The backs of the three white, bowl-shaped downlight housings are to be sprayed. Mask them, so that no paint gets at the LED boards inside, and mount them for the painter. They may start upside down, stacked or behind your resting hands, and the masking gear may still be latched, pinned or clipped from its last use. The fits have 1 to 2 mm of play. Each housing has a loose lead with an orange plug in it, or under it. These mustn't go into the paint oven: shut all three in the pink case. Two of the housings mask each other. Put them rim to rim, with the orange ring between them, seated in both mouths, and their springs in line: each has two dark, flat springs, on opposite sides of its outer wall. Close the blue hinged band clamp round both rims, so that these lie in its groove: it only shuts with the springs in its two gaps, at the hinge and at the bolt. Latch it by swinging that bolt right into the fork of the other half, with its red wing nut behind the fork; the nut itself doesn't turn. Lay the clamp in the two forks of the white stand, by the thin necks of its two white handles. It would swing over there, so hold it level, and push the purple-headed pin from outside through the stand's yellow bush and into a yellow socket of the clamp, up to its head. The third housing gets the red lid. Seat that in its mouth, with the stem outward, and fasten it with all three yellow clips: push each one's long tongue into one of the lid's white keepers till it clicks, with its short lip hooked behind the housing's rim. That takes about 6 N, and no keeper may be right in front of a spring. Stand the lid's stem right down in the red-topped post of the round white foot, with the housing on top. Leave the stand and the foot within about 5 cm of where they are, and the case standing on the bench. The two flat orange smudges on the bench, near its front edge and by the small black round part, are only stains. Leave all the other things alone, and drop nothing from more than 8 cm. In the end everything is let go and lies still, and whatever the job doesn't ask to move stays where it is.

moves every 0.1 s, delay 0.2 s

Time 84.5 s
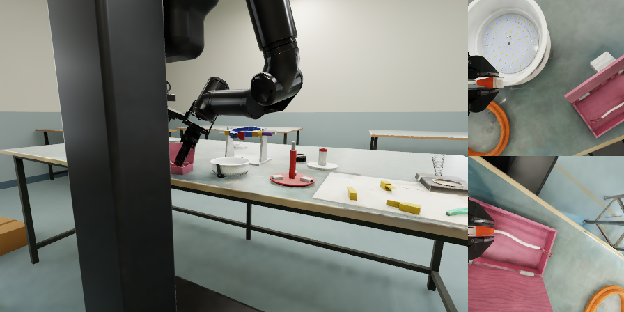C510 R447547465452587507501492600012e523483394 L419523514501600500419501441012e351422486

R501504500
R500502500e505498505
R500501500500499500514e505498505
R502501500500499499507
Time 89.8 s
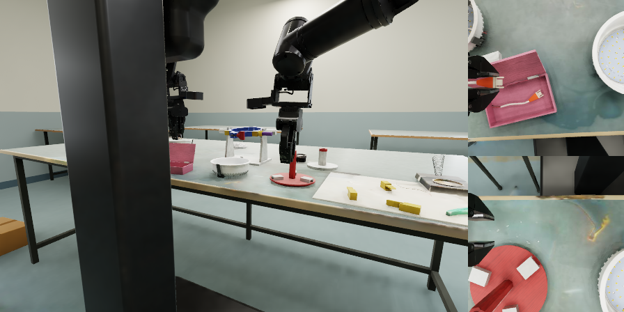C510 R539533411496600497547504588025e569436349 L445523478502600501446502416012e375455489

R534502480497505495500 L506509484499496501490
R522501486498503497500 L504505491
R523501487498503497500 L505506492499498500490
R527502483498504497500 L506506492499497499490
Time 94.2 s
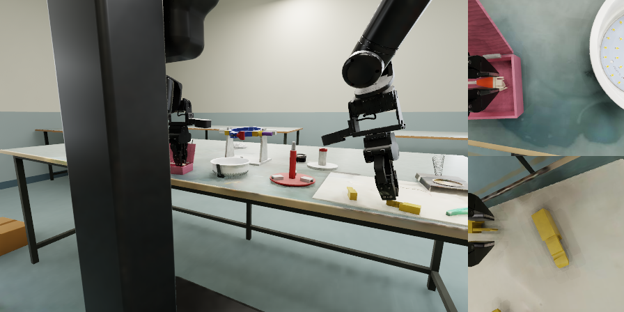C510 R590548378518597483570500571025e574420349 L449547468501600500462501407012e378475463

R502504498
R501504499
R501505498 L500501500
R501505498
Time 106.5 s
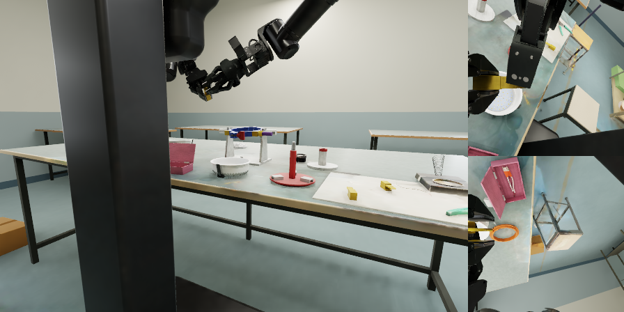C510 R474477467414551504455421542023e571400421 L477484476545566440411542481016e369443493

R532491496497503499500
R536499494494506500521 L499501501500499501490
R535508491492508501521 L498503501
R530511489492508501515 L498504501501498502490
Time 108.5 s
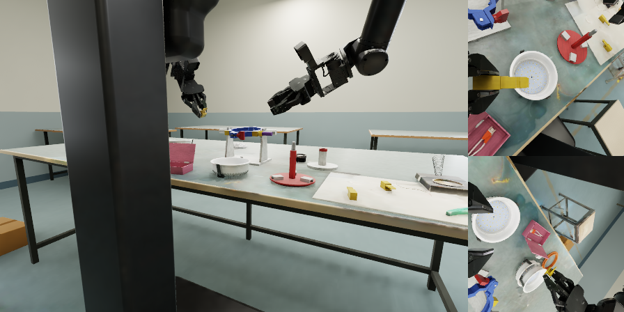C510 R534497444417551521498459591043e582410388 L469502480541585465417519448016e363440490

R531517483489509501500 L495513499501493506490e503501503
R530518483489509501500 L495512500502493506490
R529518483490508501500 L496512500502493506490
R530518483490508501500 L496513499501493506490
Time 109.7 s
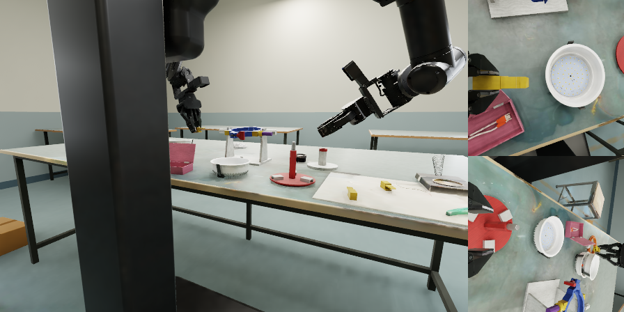C510 R566517428423557529534497594043e581425386 L462518483525596485436504423016e369448491

R485512506 L497509499501496503490
R487510503499501500500 L498507499501497503490
R489508502 L498506499500497503490
R493504502 L499504499
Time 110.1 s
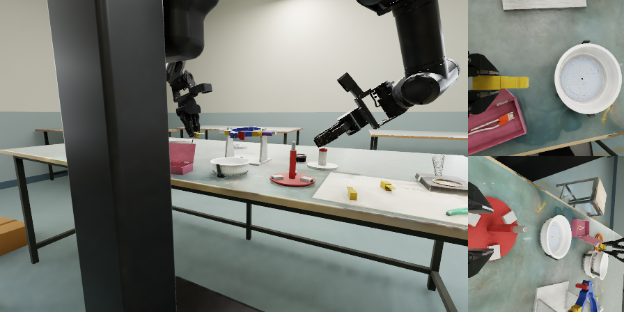C510 R561523429423557529535499594043e580428386 L461522483521597488442502419016e372451491

R495504502 L499503500500498501490
R495504501 L499503499
R494504500 L499503498
R495503501 L499503499500499501490
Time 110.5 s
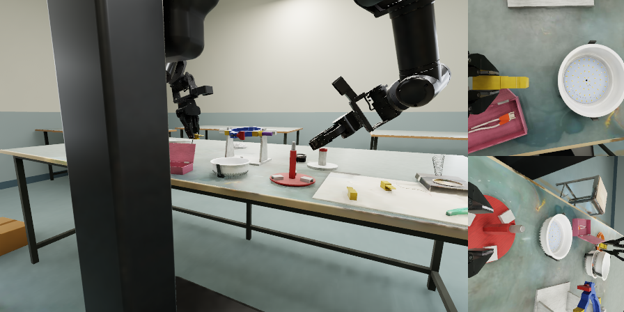C510 R559524430423557529535500594043e580429387 L460523483519597488444501417016e374452491

R495503501 L499503500
R495503501 L500503499500499501490
R495503500 L500502499
R497501500
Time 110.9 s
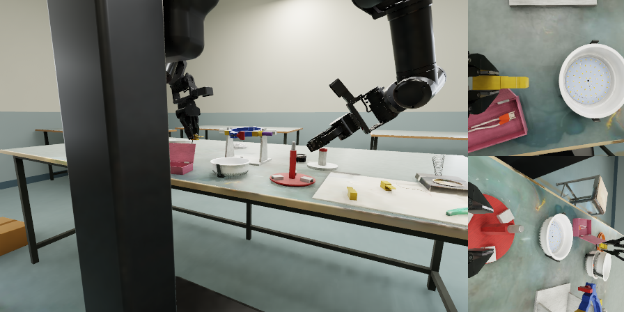C510 R557526431423557529535500594043e580429388 L460524483518598489445501417016e374452490

hold
hold
hold
hold
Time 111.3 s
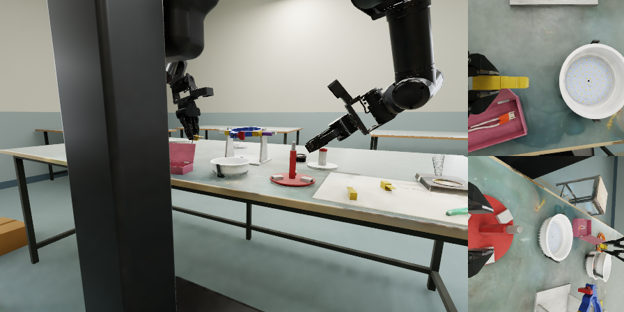C510 R557526431423557529535500594043e579429388 L460524483518598489445501417016e374453490

R498502500
R496503501
R490507503
R486510504
R483512504
R485511503
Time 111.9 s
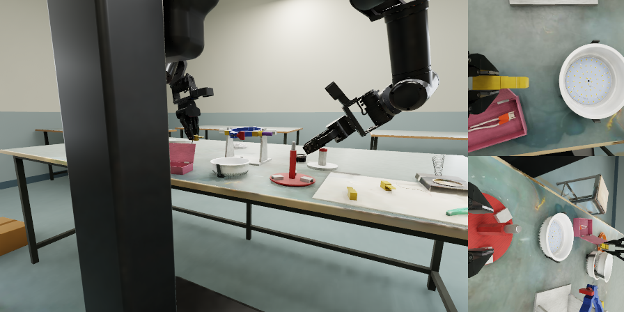C510 R553529432424557529535499594043e579430390 L460524483518598489445501417016e374453490

R487508502
R490507502
R492506502
R493505501
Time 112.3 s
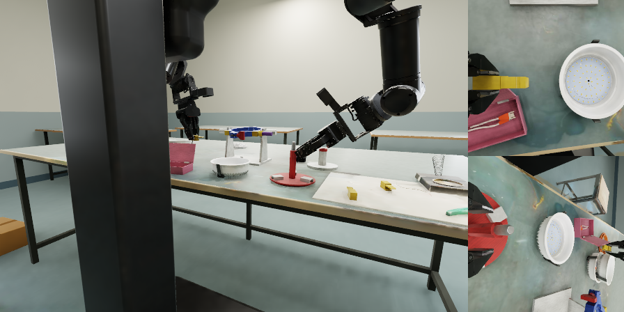C510 R549532433423557529535500594043e578432392 L460524483518598489445501417016e374453490

R494504501
R494504501
R495503501
R496503500
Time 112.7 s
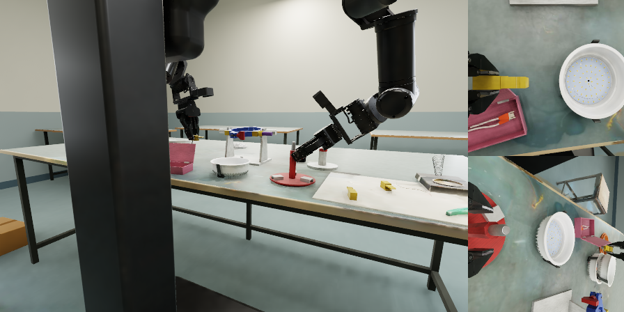C510 R547534434423557529535500594043e578433393 L460524483518598489445501417016e374453490

R495503500
R496503500
R497502500500500501460
R499501500500500501460
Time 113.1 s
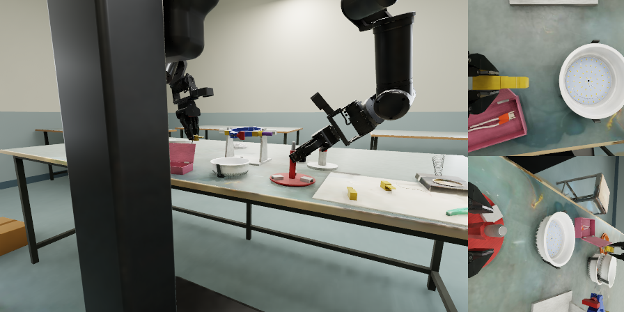C510 R545535434423557529535500594038e578434393 L460524483518598489445501417016e374453490

R500501500500500500467
R500500500500500500480
R500500500500500500480
R500501500500500500480
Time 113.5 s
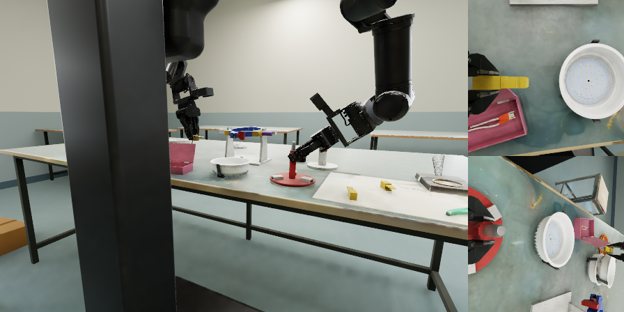C510 R545535434423557529535500594021e578432393 L460524483518598489445501417016e374453490

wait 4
R500493500
R500485500
R496470504500504500490
R491461508501509500490
R480464513502512501490
R473474517502514501490
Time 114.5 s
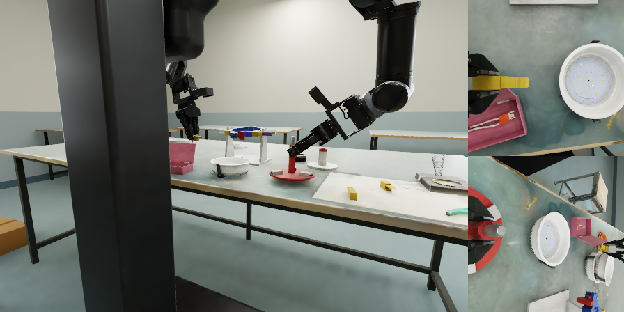C510 R542525435426558535543501590020e580423388 L460524483518598489445501417016e374453490

R473480514501512501490
R472484514501511501490e501488479
R469487516501512500490e500493482
R468487517501512501490
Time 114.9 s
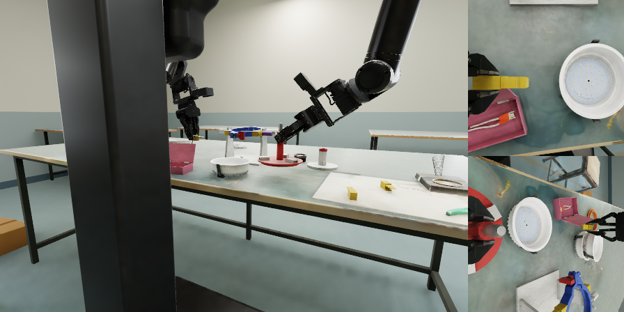C510 R533520440433558546557500582020e582415382 L460524483518598489445501417016e374453490

R468489516501512501490
R467492515501513501490
R466493514501512502490
R465495514500512502490
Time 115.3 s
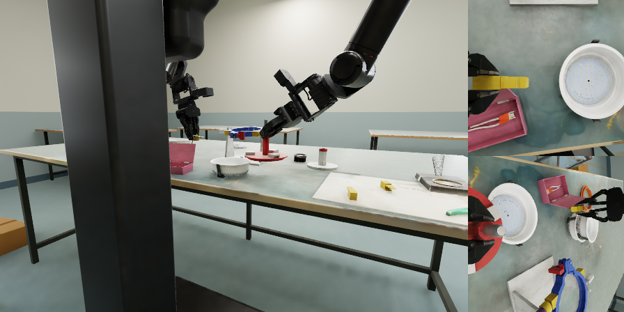C510 R522517447444558559572499570020e582414380 L460524483518598489445501417016e374453490

R464498514500512501490
R463498512500511502490e497520518
R468501510500510502490e496522517
R474502508500508502490
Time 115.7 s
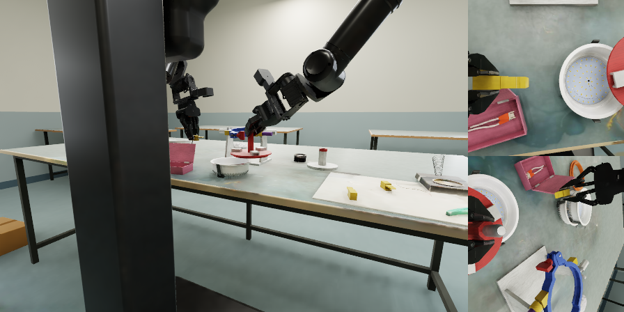C510 R509516454455557569583498555020e581419387 L460524483518598489445501417016e374453490

R477501507500506501490
R482501506500505501490
R485500505500504501490
R489500503500504501490
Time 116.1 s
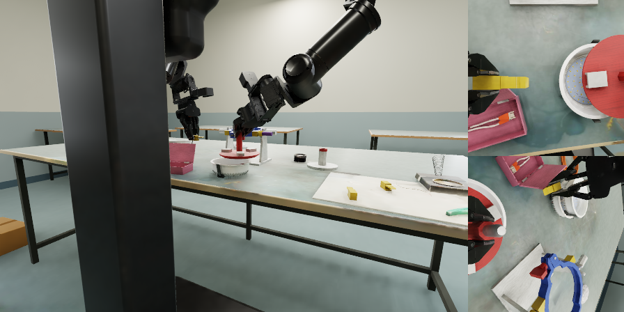C510 R501517457463557573589499546020e580426393 L460524483518598489445501417016e374453490

R490499503
R492500502500502501490
R494499503
R494500502500502501490
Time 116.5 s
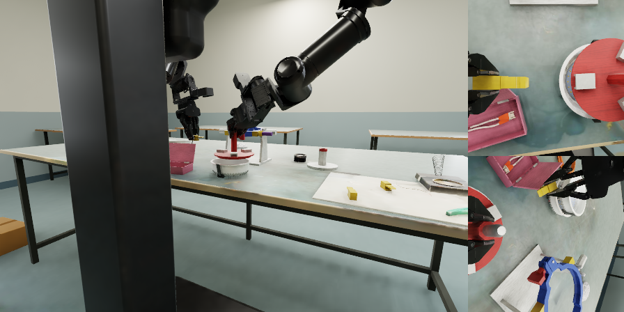C510 R498518459466557575591499542020e578430397 L460524483518598489445501417016e374453490

R494500503501503500490
R494500503
R496499502
hold
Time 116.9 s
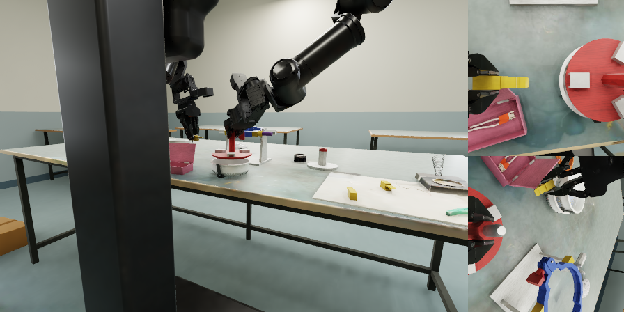C510 R496518460468557576592499539020e577432399 L460524483518598489445501417016e374453490

hold
hold
R500501500 L504501497
R500504500500500501490 L509502494
R500508500 L518503489
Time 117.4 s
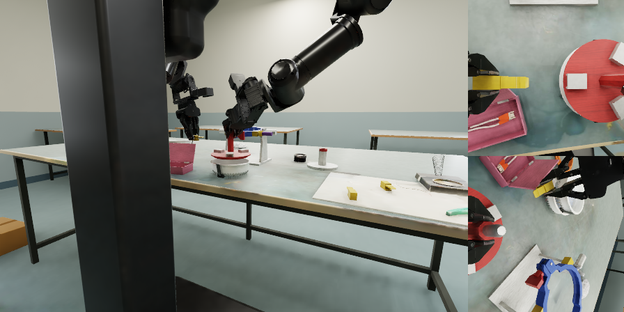C510 R496519460468557576592499539020e577433399 L461524482518598489445500416016e377454490

R500510500 L524504487
R499510499 L522508487
R498510499 L517512490
R499507500 L509519495
